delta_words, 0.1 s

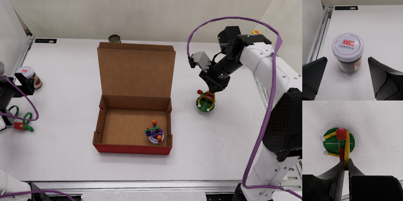R 258 593 403, -25 96 14, 47 -1 88, 7. L -486 605 443, -3 13 99, 100 1 3, 79. Camera 702, 3 86 51, 100 -4 0

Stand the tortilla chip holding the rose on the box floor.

R right 1 up 7 away 1 tipaway 1 close 7 L right 0 tipaway 0 open 1
